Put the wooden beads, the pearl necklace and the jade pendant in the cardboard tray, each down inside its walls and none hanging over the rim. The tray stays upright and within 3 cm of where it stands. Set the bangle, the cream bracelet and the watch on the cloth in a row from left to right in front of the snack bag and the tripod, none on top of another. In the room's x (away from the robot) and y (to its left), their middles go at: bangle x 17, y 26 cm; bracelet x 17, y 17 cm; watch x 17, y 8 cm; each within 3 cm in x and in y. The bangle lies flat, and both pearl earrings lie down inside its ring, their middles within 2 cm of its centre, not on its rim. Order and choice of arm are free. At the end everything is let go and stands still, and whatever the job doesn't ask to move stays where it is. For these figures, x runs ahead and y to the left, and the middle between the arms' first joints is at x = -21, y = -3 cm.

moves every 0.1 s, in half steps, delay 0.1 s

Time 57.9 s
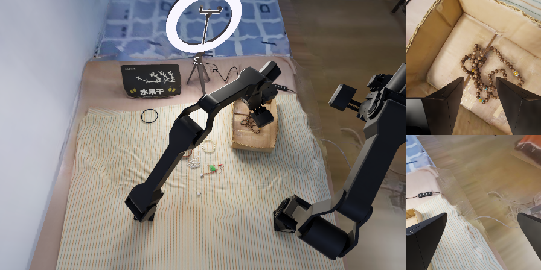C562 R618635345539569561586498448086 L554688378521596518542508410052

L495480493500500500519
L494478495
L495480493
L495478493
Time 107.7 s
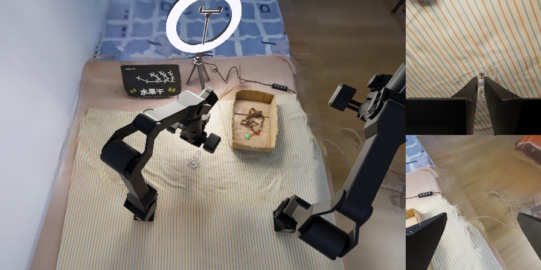C562 R618635345538569561586498448086 L496692347500600496589498455006

L398504612500454500494
L390508597500456500494
L385508581500460500494
L389512565500466500494
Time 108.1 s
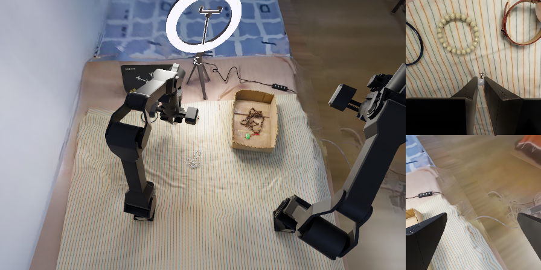C562 R618635345538569561586498448086 L476694369501600497599498486006

L400510552500470500494
L414508535500476500494
L435506524500482500494
L462504514500490500494
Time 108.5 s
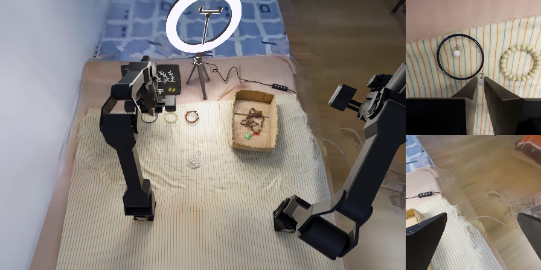C562 R618635345538569561586498448086 L457696379502600497600498505006

L487504507
hold
hold
hold
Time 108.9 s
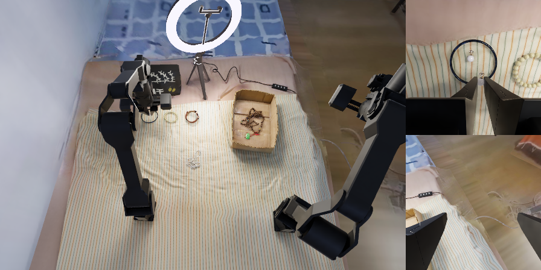C562 R618635345538569561586498448086 L454696380502600497600498508006

hold
L500508502
L499516506
L499520508
L499520510
L499512506
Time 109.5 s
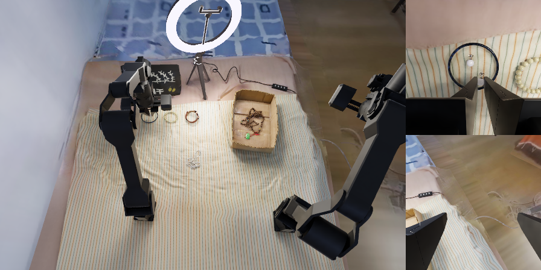C562 R618635345538569561586498448086 L454699381502600497600498508006

L500512504
L500512502
L500512500
L500510500
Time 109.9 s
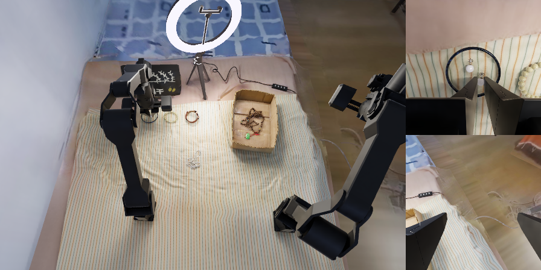C562 R618635345538569561586498448086 L454702382502600497600498508006

L500508500
L498506500500498500514
L498502500500498500509
L500500500500500500508
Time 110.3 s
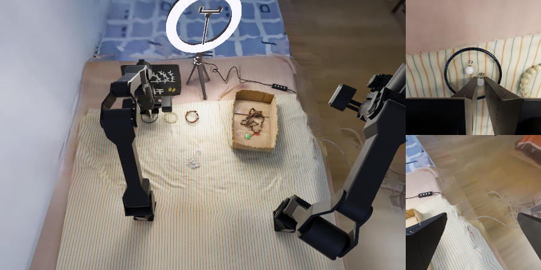C562 R618635345538569561586498448086 L454703382502600497600498508013

L500498500500500500494
L500486500
L498474500
L500468500500500500540
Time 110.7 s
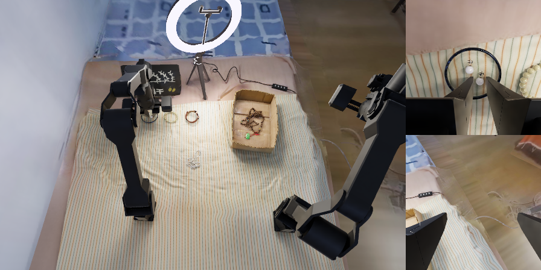C562 R618635345538569561586498448086 L454701382502600497600498508015

L500468500500500500540
L500482498500500500527
L500492500500500500505
hold
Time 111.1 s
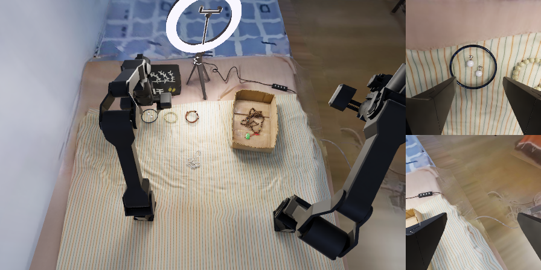C562 R618635345538569561586498448086 L454697382502600497600498508055

hold
hold
hold
L513500493500506500500
L544496480500520500500
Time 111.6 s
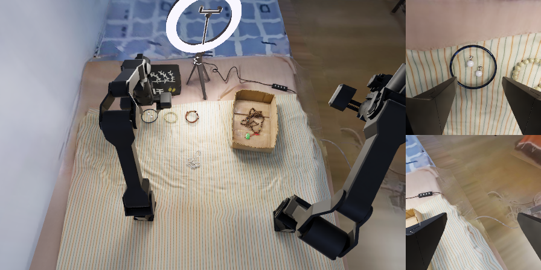C562 R618635345538569561586498448086 L454697382502600497600498508055

L583492456500540500500
L614490431500558500500
L628492407500572502500
L626496384500580502500
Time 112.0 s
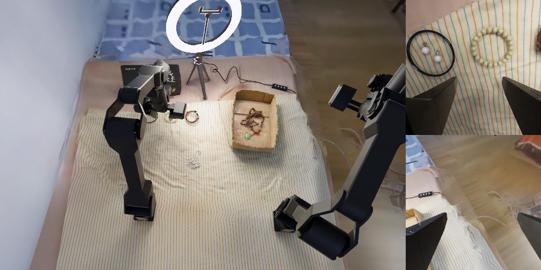C562 R618635345538569561586498448086 L474695368501600496596498471055

L612500371500582502500
L592506365500582502500
L566512370500576502500
L544512386500566500500
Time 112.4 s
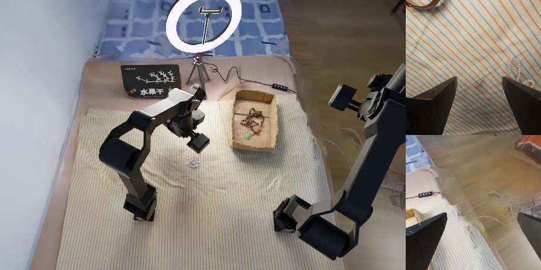C562 R618635345538569561586498448086 L492695341498600496565498424055

L525512410500550500500
L511508447500530500500
L502504480500512500500
hold
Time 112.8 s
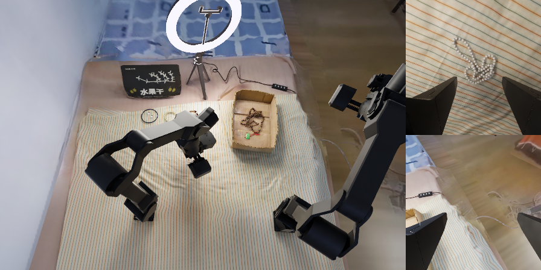C562 R618635345538569561586498448086 L494696329498600497546498411055

hold
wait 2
L504508500
L508516503
L510522505
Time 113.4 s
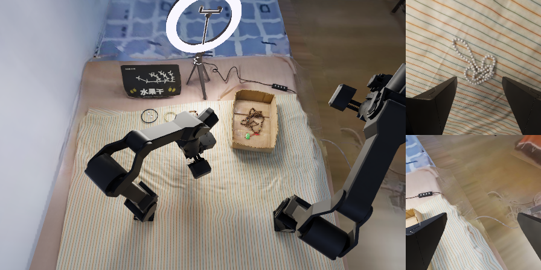C562 R618635345538569561586498448086 L495698329498600497545498411055

L512522503
L506520503
L502520500
L500516502
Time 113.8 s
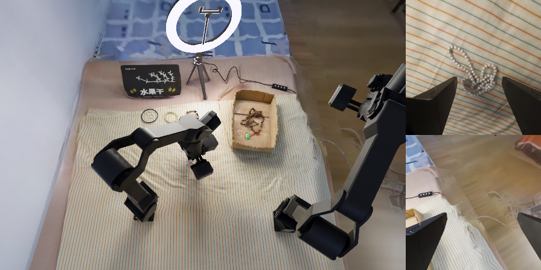C562 R618635345538569561586498448086 L496702330498600497545498411055

L500512500
L500506500500500500479
L500504500500500500479
L500502500500500500481
